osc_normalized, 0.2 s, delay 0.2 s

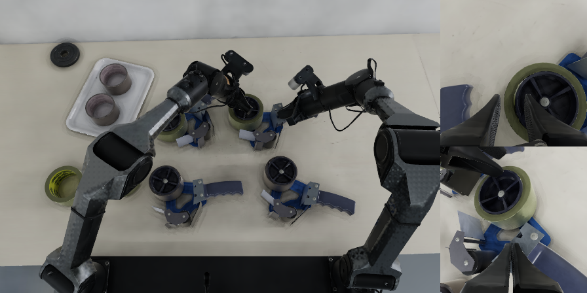R 406 -182 82, 13 65 -75, 72 -58 -38, 2. L 466 -54 76, 33 -34 -88, -72 -69 0, 26. Camera -4 -14 850, 38 1 -93, -2 -100 -1

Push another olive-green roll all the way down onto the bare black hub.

[-0.002, 0.005, 0.000, 0.000, 0.000, 0.000, 0.95, 0.003, 0.000, 0.002, 0.000, 0.000, 0.000, 0.43]
